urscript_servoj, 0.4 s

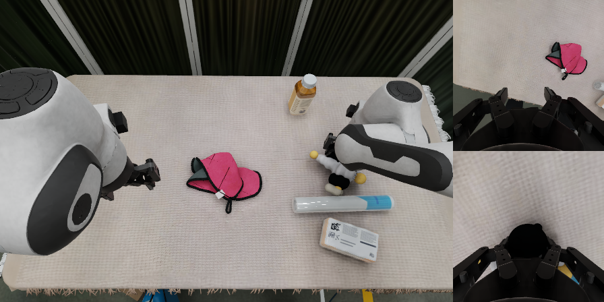R joints -30 28 22 -119 -16 143 -21, 570 -335 37, -3 1 -100, -36 -93 0, 64. L joints -13 -25 9 -142 4 117 -67, 410 224 282, -1 0 -100, 25 -97 0, 72. Camera 258 39 812, 40 -2 -92, -3 -100 1
servoj([-0.5242, 0.4875, 0.3771, -2.0840, -0.2815, 2.4947, -0.3727]) # right
rq_move(64) # right
servoj([-0.2306, -0.4343, 0.1567, -2.4710, 0.0738, 2.0367, -1.1611]) # left
rq_move(39) # left

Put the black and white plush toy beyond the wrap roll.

servoj([-0.5009, 0.4902, 0.3559, -2.0802, -0.2975, 2.5234, -0.3750]) # right
rq_move(185) # right
rq_move(38) # left
